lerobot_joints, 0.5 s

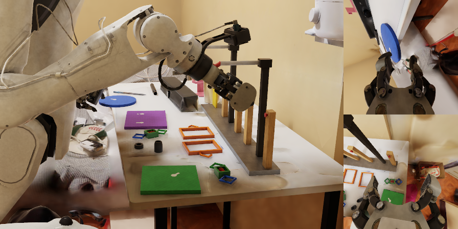R joints -88 -74 90 -125 -75 1 64, 460 -244 210, 79 11 -60, 15 -99 2, 120. L joints 148 -54 -79 -106 134 34 -39, 86 454 18, 66 49 -57, -46 -34 -82, 45. Camera 215 -1115 445, 10 95 -29, 99 -10 0
{"right_j1.pos": -88.2, "right_j2.pos": -73.5, "right_j3.pos": 89.6, "right_j4.pos": -125.3, "right_j5.pos": -75.2, "right_j6.pos": 1.5, "right_j7.pos": 64.1, "right_grip.pos": 100, "left_j1.pos": 148.1, "left_j2.pos": -54.5, "left_j3.pos": -78.8, "left_j4.pos": -105.9, "left_j5.pos": 134.1, "left_j6.pos": 34.0, "left_j7.pos": -39.0, "left_grip.pos": 37}

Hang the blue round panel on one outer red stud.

{"right_j1.pos": -88.2, "right_j2.pos": -73.5, "right_j3.pos": 89.6, "right_j4.pos": -125.3, "right_j5.pos": -75.2, "right_j6.pos": 1.5, "right_j7.pos": 64.1, "right_grip.pos": 100, "left_j1.pos": 146.2, "left_j2.pos": -56.9, "left_j3.pos": -77.2, "left_j4.pos": -99.5, "left_j5.pos": 137.4, "left_j6.pos": 39.6, "left_j7.pos": -36.6, "left_grip.pos": 36}
